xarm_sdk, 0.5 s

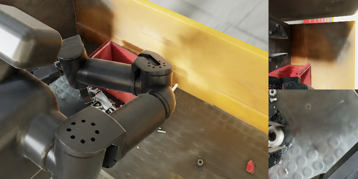R 304 109 19, 9 -5 -99, 52 85 1, 47. L 300 236 101, 99 3 -14, 3 -100 0, 34. Camera -128 -453 1012, 46 36 -81, 62 -79 0
right.set_servo_cartesian([303.7, 109.0, 18.8, 179.6, 5.8, 148.7])
right.set_gripper_position(386)
left.set_servo_cartesian([299.5, 235.8, 101.4, -178.7, -82.1, 0.3])
left.set_gripper_position(277)

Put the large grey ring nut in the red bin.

right.set_servo_cartesian([291.5, 109.7, 88.8, 179.8, 5.4, 163.7])
right.set_gripper_position(7)
left.set_servo_cartesian([299.5, 235.7, 101.5, -178.3, -82.0, -0.1])
left.set_gripper_position(278)
